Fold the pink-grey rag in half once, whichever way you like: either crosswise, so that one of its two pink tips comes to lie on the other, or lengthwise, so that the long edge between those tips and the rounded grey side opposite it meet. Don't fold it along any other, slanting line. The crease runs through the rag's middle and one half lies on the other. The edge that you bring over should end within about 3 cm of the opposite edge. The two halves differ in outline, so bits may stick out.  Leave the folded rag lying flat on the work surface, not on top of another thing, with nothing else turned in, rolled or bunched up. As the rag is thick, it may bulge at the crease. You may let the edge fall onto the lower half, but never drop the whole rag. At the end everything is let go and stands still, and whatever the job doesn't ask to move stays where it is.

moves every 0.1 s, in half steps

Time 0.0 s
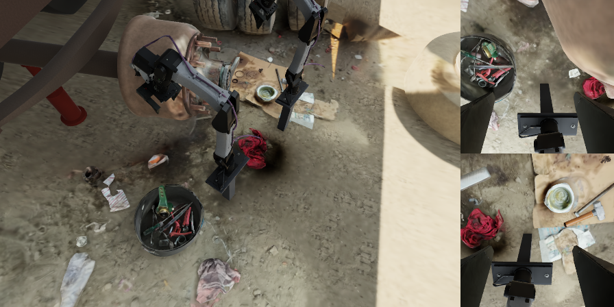C560 R540690558463589527557499582087 L434690417462588527559501581087

L488516477499492498500
L475532454496484498500
L467540436496478498500
L477522453499484503500
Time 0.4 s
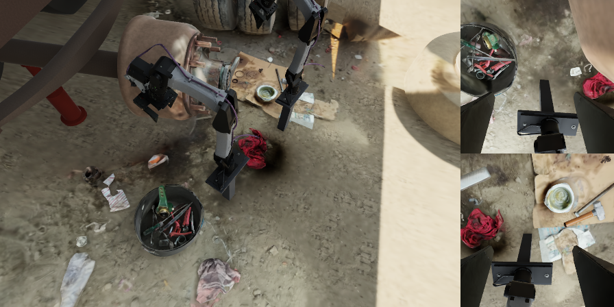C560 R540690558463589527557499582087 L430697411464591522551500586087

L479520452498486504500
L474520445499484505500
L469528432496478505500
L478520451496486505500
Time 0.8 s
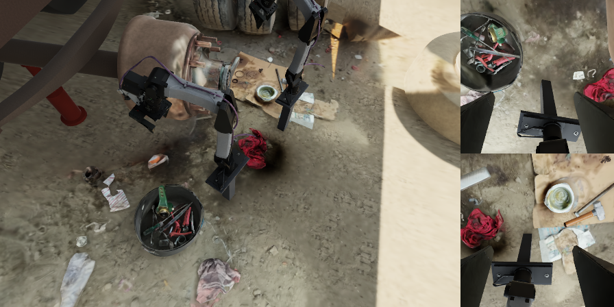C560 R540690558463589527557499582087 L426703402463591516541501591087

L480522451496486505500
L476526444496482505500
L474534429495478503500
L483522447495484503500
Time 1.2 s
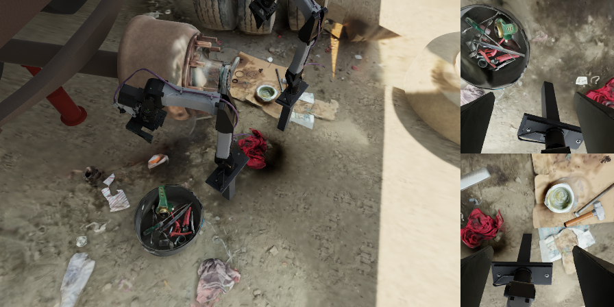C560 R540690558463589527557499582087 L422708394462592512532501595087

L483526447494484501500
L480532442494482501500
L476544428493476500500
L482534446495484499500
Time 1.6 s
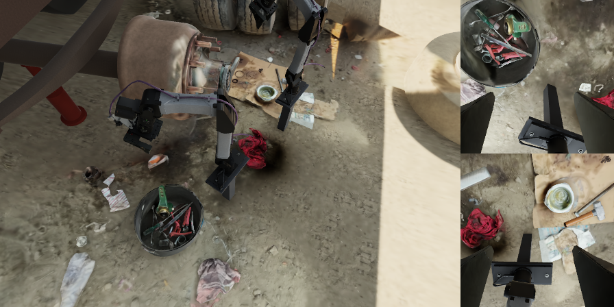C560 R540690558463589527557499582087 L419714384461592505520504598087

L484538446493482497500
L481542441495480499500
L480550428493476497500
L488540444495482496500
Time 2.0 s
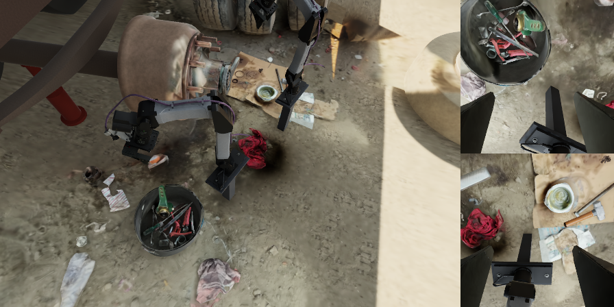C560 R540690558463589527557499582087 L417721375462593498509505599087

L491540445493480497500
L487542440495478499500
L489552427493472497500
L494542443495478496500
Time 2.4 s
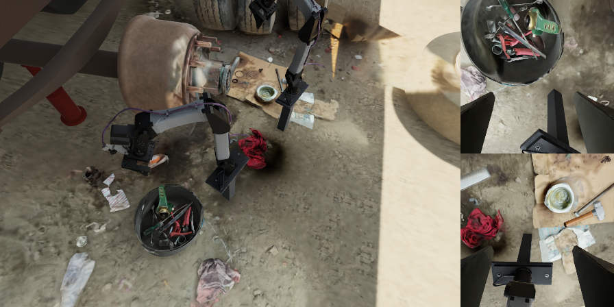C560 R540690558463589527557499582087 L415728366464593492498508600087

L498542445495478496500
L494544439495476499500
L494554427493472497500
L500544446494478494500
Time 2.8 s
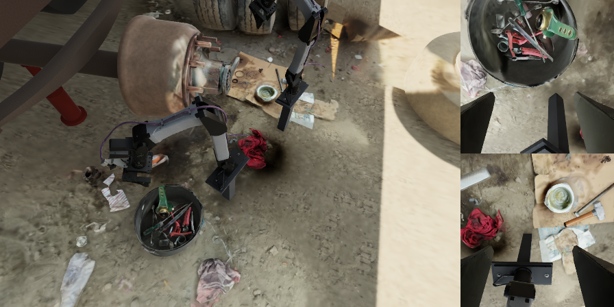C560 R540690558463589527557499582087 L414735356467593486486510599087

L503542447494478494500
L501544439493476497500
L503554426493470497500
L507544445495476496500
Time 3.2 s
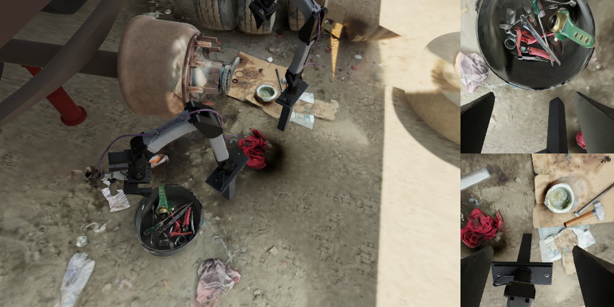C560 R540690558463589527557499582087 L414743347471594480475512596087

L508544447495476496460
L506544440495476499460
L511556428493470497466
L512546446494478494488
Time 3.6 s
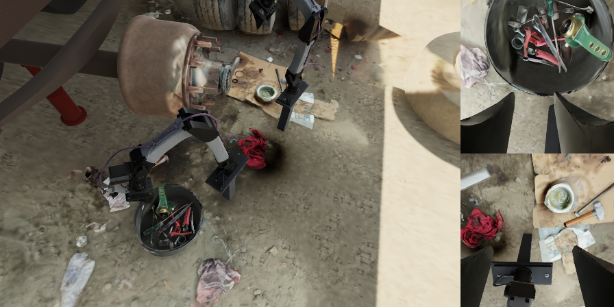C560 R540690558463589527557499582087 L415750338475594475464515592039

L515546447494478494494
L514546441493476497500
L518556429493470497500
L519546447495476496500
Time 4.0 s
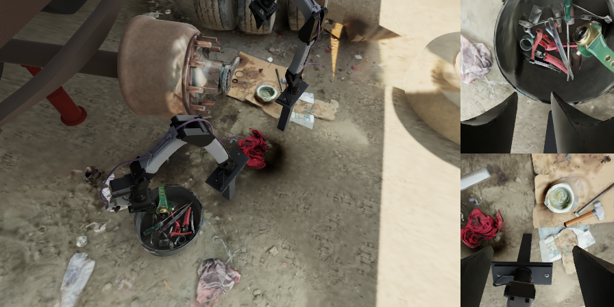C560 R540690558463589527557499582087 L417758330480593471453517587036

L520546451494478494500
L518548445493476497500
L522558431492472495500
L522544447494476494500
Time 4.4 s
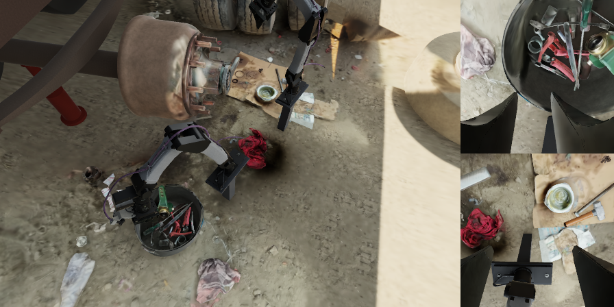C560 R540690558463589527557499582087 L420766322486593467444520581036

L522542447495476496500
L517540439493476500500
L520548425490472499500
L515534440492478498500
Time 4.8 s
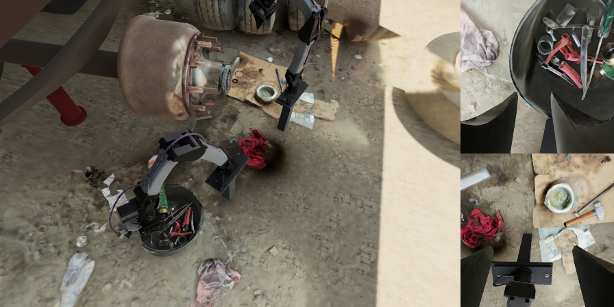C560 R540690558463589527557499582087 L425775315493594466436522574036

L511530440490478499500
L506528431488478503500
L513538420487472501500
L516530437490478499500
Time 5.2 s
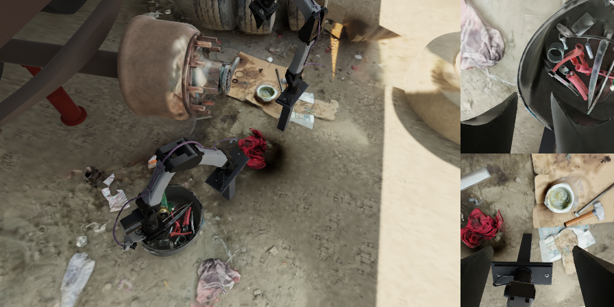C560 R540690558463589527557499582087 L428782307499593463429525566036

L516530437490478499500
L515532431488478503500
L519542419487474501500
L520532439490478499500
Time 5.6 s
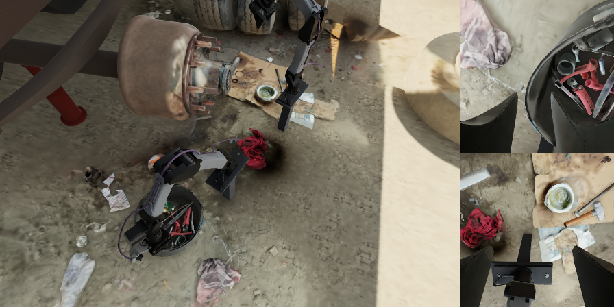C560 R540690558463589527557499582087 L432788300503592461423527558036

L521532441490478499500
L518532433488478500500
L526540422487474501500
L526532438490478499500
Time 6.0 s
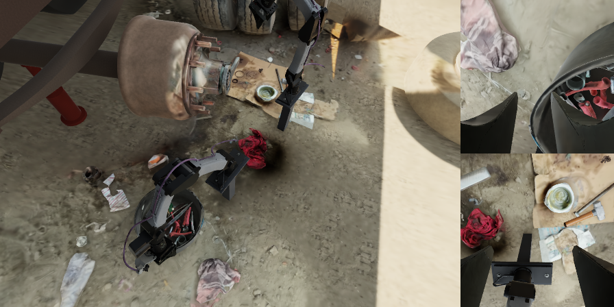C560 R540690558463589527557499582087 L437797291509591460418529548036

L528534441490478499500
L526534434488478500500
L530544426487474498500
L528534441489480497500
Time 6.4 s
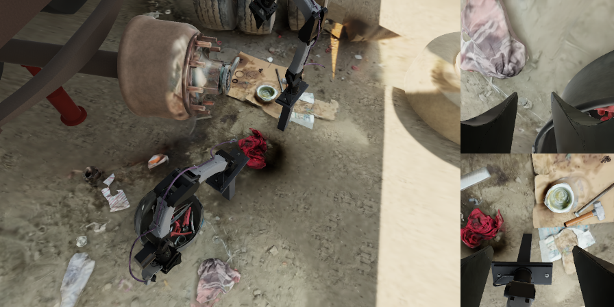C560 R540690558463589527557499582087 L442804284515590460413532539036

L531534442489480497500
L531534435487478498500
L538542426487476498500
L533532443490480499500
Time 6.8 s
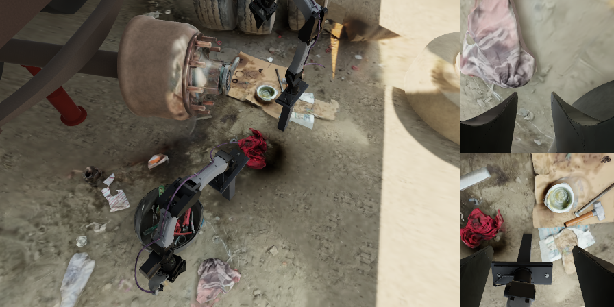C560 R540690558463589527557499582087 L447810278519589459411533531036

L537534445491480496500
L537536441489478497500
L540542439489478497500
L542536454492480495500
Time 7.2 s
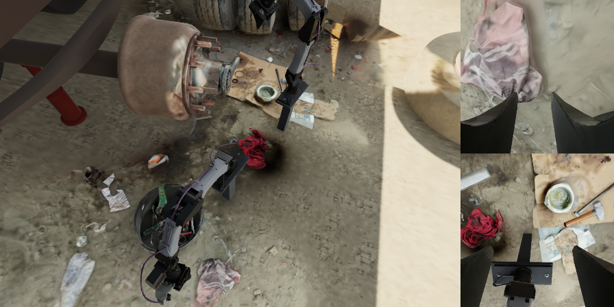C560 R540690558463589527557499582087 L453818269524588459408535520036

L539530460494482494500
L529524459492484495500
L525520460492486498500
L526518466493486497500
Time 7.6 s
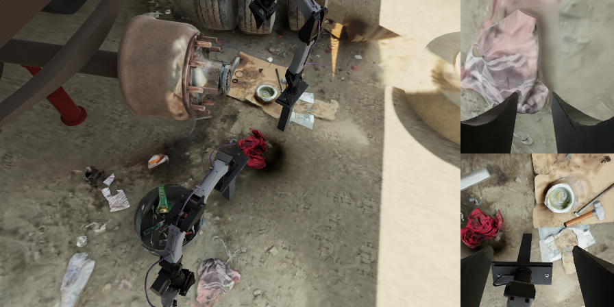C560 R540690558463589527557499582087 L457822265528587460408536514036

L525516471493488497500
L520514474493490497500
L516512476493492497500
L516510476493492497500
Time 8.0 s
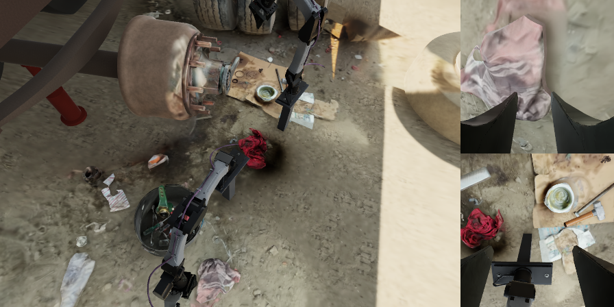C560 R540690558463589527557499582087 L459825263530587460407536511036

L517510478495490496500
L520510479495490496500
L517508481495492499500
L514504485495494499500
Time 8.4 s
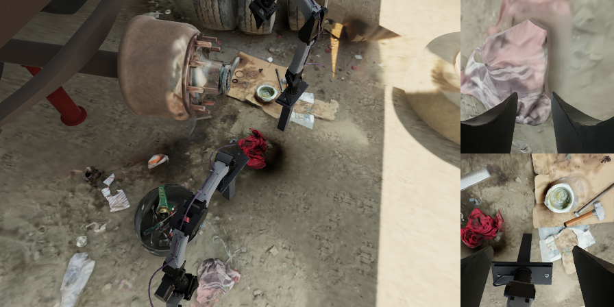C560 R540690558463589527557499582087 L461826261531587461408537508036

L510500485495496499500
L506500487495496499500
L506500487495496499500
L506500487495496499500
L506500487495496499500
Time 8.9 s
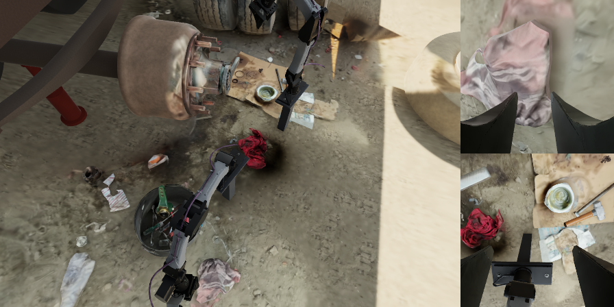C560 R540690558463589527557499582087 L462826261532586460408537507036

L504500491
L501500495
L500500496
hold
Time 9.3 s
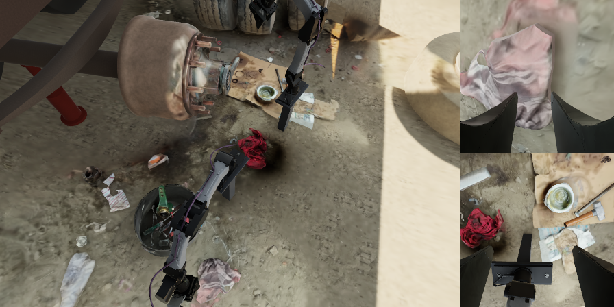C560 R540690558463589527557499582087 L462826260533585460408538505036

hold
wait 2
L501524486493504500500
L501548471487508501500
L506544483492506498500
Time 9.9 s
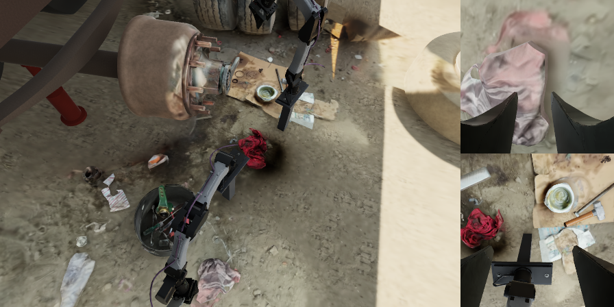C560 R540690558463589527557499582087 L461830256531583453407536503036

L512546493497508495500
L508538482491510496500
L502534473489510497500
L505524485495508496500
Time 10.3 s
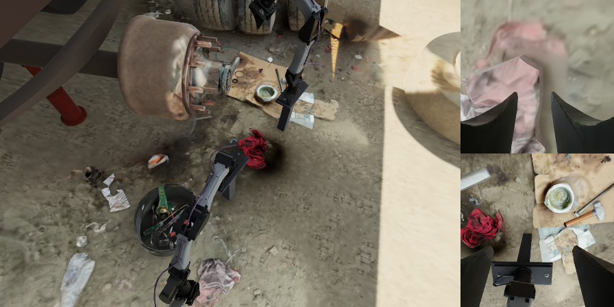C560 R540690558463589527557499582087 L462838253529580448407536503036

L508524493500506496500
L506520494500506496500
L502518492498506497500
L502514496
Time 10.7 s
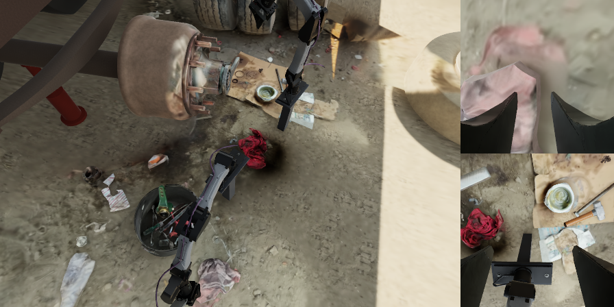C560 R540690558463589527557499582087 L462842252529579446407537504036

L502514499
L502512499
L502514499
L500516500
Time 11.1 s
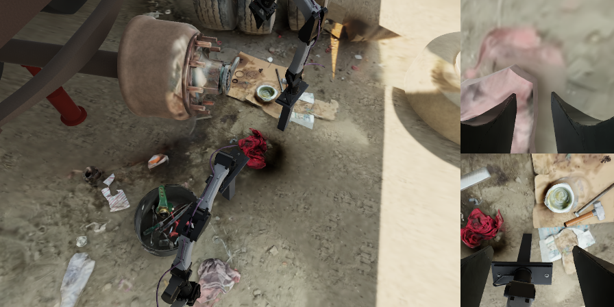C560 R540690558463589527557499582087 L462844251529578445407537504036

L501512502503504498495
L503508505503504498495
L504508511506504499490
L503508512506504499490
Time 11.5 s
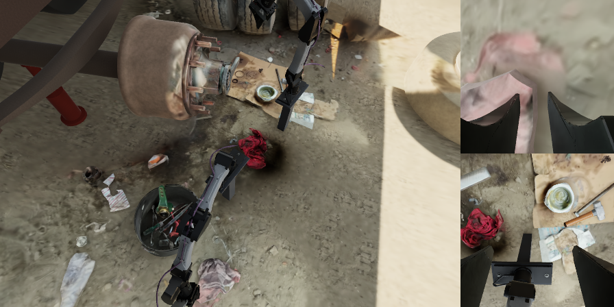C560 R540690558463589527557499582087 L462844250529578444407537503026

L503510512506504499490
L498510513506504499490
L498510513506504499490
L500508512506502499491
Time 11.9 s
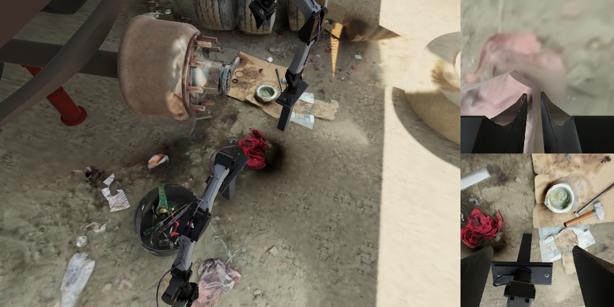C560 R540690558463589527557499582087 L462844250529578444407537504013

L500508512504502500493
L501506509503502498494
L501506509503502498495
L501506509502502499495
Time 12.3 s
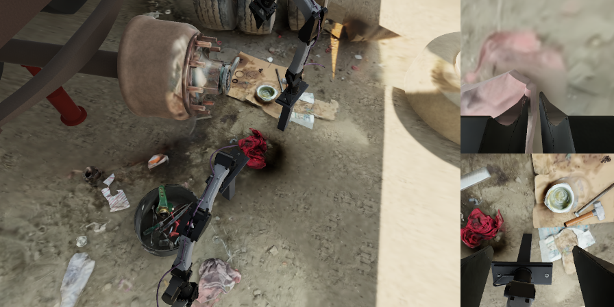C560 R540690558463589527557499582087 L463844250529578445408538505011

L502506508502500499505
L502506508
L501504506
L503504505
L503504505
L503504505
L503504505
L503504505
L500504504
L502504503
L502504503
hold
L502504503
L502504503
L502502503
hold
L502504503
L500504504
hold
L502488503486498504508
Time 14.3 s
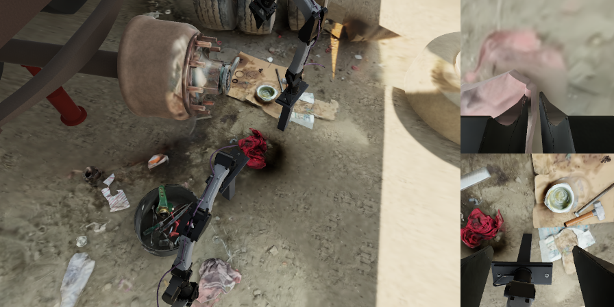C560 R540690558463589527557499582087 L463845251529577444408538504011

L508476505471496506500
L511464510462492506500
L513456511462490506500
L515448505461484509500
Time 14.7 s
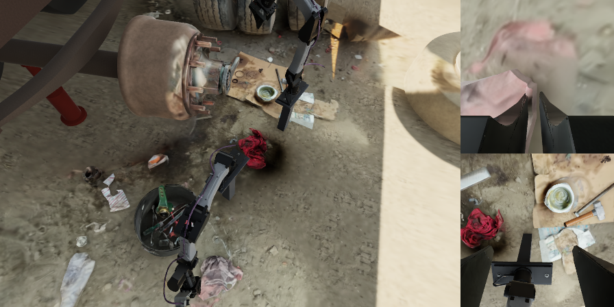C560 R540690558463589527557499582087 L465843254527568432406534496011

L512438497459482513500
L510426485456480519500
L505416476452478521500
L504406467450476525500
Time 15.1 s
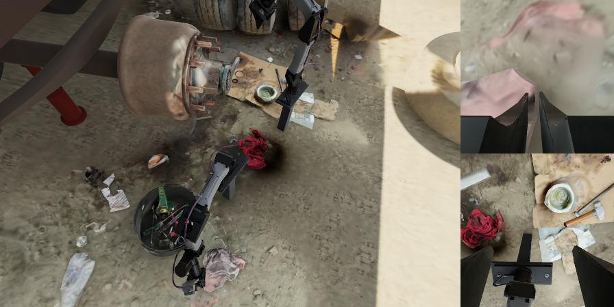C560 R540690558463589527557499582087 L471842262529556423405526483010

L503396459447472529500
L504390451447470532500
L503384447444468536500
L506382448445466537500
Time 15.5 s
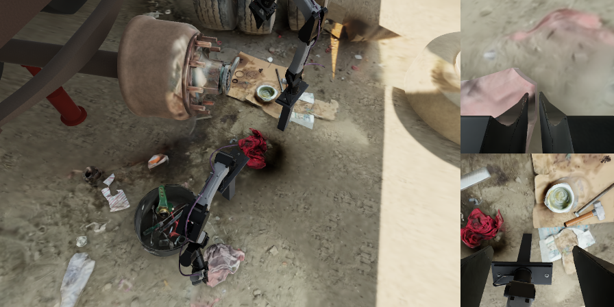C560 R540690558463589527557499582087 L475838267533547418406511468010

L510384450446464539500
L503396442456472531500
L494408436465482523500
L485414432470488516500
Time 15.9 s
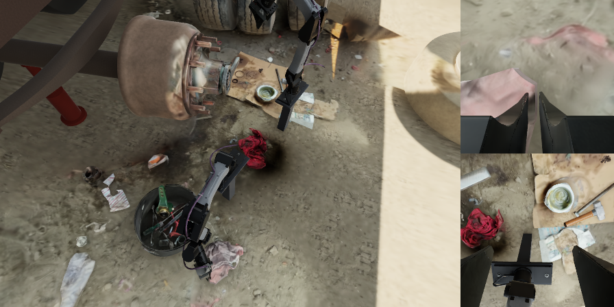C560 R540690558463589527557499582087 L478834269538542418410499457010

L481416430470492513500
L480416428472494512500
L479418429472494512500
L480426435476496510500
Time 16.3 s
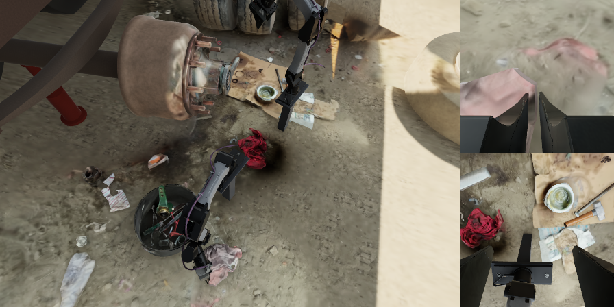C560 R540690558463589527557499582087 L477831266539540417411495456010

L485446451482498506500
L492470470490498503500
L498492489
hold
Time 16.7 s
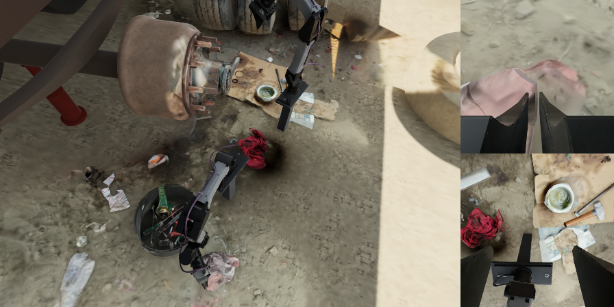C560 R540690558463589527557499582087 L475824260539534414412488455010

hold
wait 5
L488514496512510493500
L478524487525520487500
L468530482531528482500
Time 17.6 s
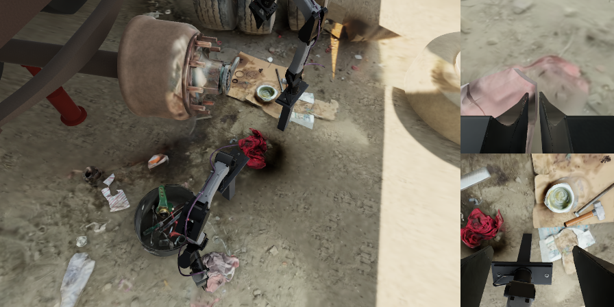C560 R540690558463589527557499582087 L474827259538539416410495457010

L462528479532532479500
L461528477531534477500
L459530478530536475500
L462536483532536476500
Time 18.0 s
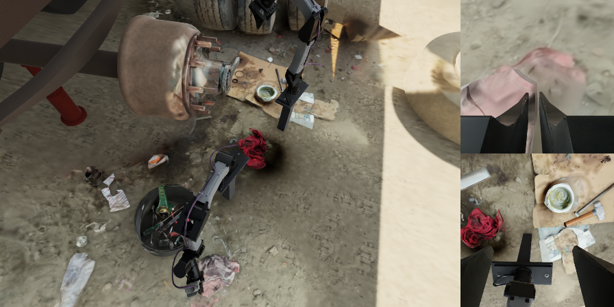C560 R540690558463589527557499582087 L469830254531549419405511470010

L464548491538534475500
L469560500541530475500
L474564506541528478500
L484562516532522483500
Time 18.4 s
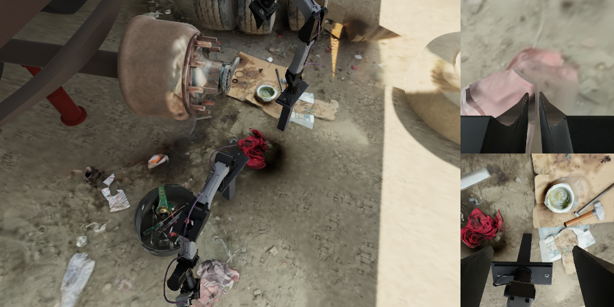C560 R540690558463589527557499582087 L466832249529560426405526485010

L487562522531518486500
L491562524532516488500
L491560524532514490500
L494554525524512493500
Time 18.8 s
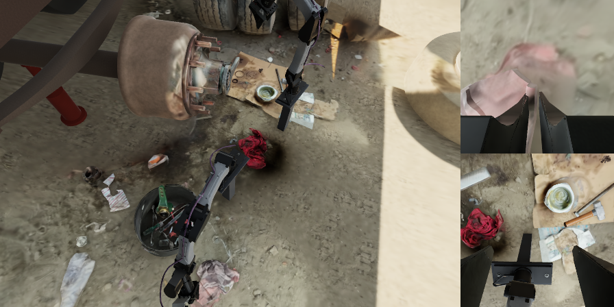C560 R540690558463589527557499582087 L464836248528569433406533493010

L493554523525510492500
L494558525530510492500
L494560525532510490500
L494556525526510494500
